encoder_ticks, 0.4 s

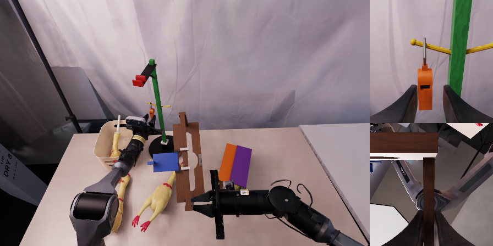R joints 43 66 -55 78 42 64, 143 38 379, 10 97 -22, -86 -3 -52, 9. L joints -8 114 -73 19 -34 -18, 569 197 292, 96 -27 1, -27 -96 1, 28. Camera -63 51 894, 70 -1 -71, -3 -100 -2
2532,2797,1420,2935,2522,2774,9,1953,3346,1219,2260,1657,1848,28

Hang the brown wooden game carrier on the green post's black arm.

2532,2797,1420,2935,2522,2774,0,1968,3218,1268,2322,1638,1964,40
